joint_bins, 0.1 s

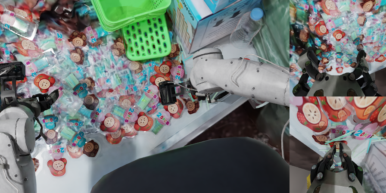R joints -27 -50 -7 -81 -46 -25 55, 374 -214 23, 4 0 -100, 99 -12 4, 10. L joints 82 -78 -84 -106 76 -1 -70, 454 246 166, 55 -9 -83, -15 -99 0, 120. Camera 181 8 1123, 19 -5 -98, -27 -96 0

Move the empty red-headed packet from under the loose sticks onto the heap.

128 128 128 128 128 128 128 21 128 128 128 128 128 128 128 255
